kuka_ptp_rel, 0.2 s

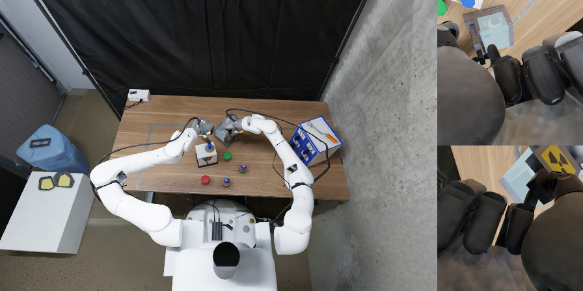R joints -5 -29 -47 -78 -57 44 39, 639 -21 149, 27 -23 -94, -67 -75 -1, 12, tips -53 -154 225, -51 -173 223, -27 -140 130, -8 -146 122, 9 -152 116. L joints -25 67 90 -137 9 41 -28, 531 98 251, -1 0 -100, 100 -8 -1, 41, tips -63 146 219, -63 198 219, -28 152 127, -8 157 118, 9 162 111. Camera -86 39 1314, 47 1 -88, 3 -100 1

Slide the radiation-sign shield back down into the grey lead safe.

R: PTP_REL {A1 -0.42, A2 0.07, A3 -0.03, A4 -0.55, A5 0.07, A6 -0.45, A7 0.28}
R: GRIP(0.0)
L: GRIP(43.8)
